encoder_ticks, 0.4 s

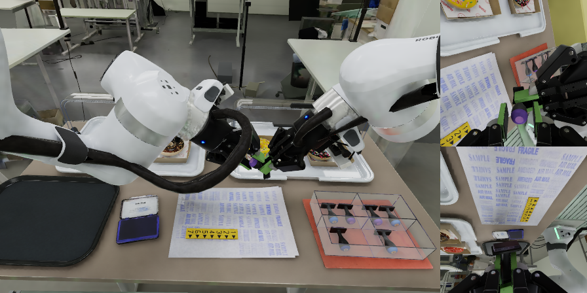R joints 63 -28 -36 -149 34 138 90, 363 -110 168, -6 65 -76, -99 -10 0, 13. L joints -35 -8 -15 -135 -76 153 23, 364 -82 186, 8 -76 -65, -18 -65 74, 38. Camera -65 3 573, 78 -1 -63, 1 -100 3
2761,1732,1640,348,2432,3622,3075,13,1654,1961,1879,511,1184,3788,2309,38

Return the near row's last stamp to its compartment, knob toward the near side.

2740,1727,1633,351,2386,3581,3048,0,1681,1866,1909,461,1249,3717,2262,42
